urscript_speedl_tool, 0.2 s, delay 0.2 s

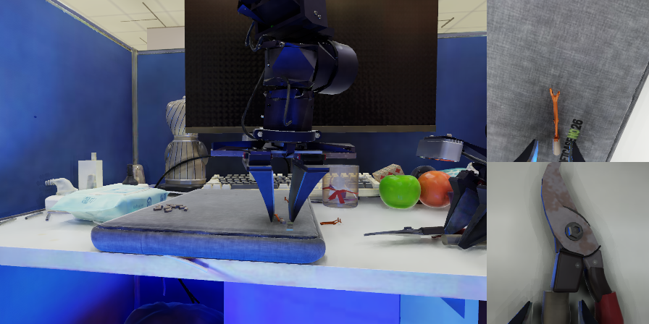R 276 104 390, -58 81 8, 14 0 99, 27. L 46 72 372, -4 99 16, 99 1 13, 23. Camera 121, 0 3 100, 100 0 0

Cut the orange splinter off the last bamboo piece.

speedl(in_tool([0.000, -0.002, 0.001, 0.00, 0.00, 0.00]), a=5) # right
rq_move(179) # right
speedl(in_tool([-0.002, -0.003, 0.004, 0.00, 0.00, 0.00]), a=5) # left
rq_move(187) # left
